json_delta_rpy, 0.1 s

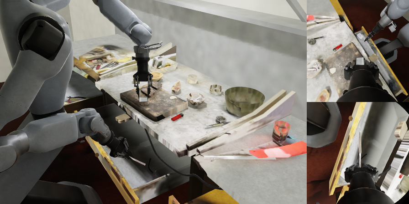R 268 -178 -122, 58 -1 -81, 76 37 54, 8. L 418 -20 62, -17 -31 -94, -90 44 1, 39. Camera -150 -1053 683, 45 75 -48, 86 -52 0

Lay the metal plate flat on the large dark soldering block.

{"right": {"position": {"x": 2.1, "y": -3.8, "z": -14.7}, "rotation": {"roll": -2.1, "pitch": 5.1, "yaw": -4.4}, "grip": 0.00}, "left": {"position": {"x": 5.8, "y": -1.1, "z": -4.5}, "rotation": {"roll": 0.0, "pitch": 0.3, "yaw": 1.4}, "grip": 0.24}}
